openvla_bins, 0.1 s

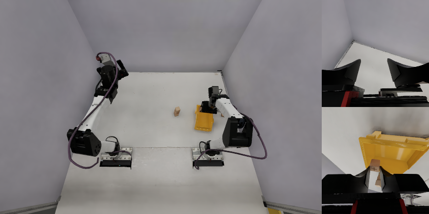R 301 14 993, 9 26 96, -12 96 -25, 31. L -276 -226 844, -18 -75 64, 95 -31 -9, 92. Camera 967, 0 -49 -87

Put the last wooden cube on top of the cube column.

128 121 113 128 128 128 53 128 128 128 128 128 128 255
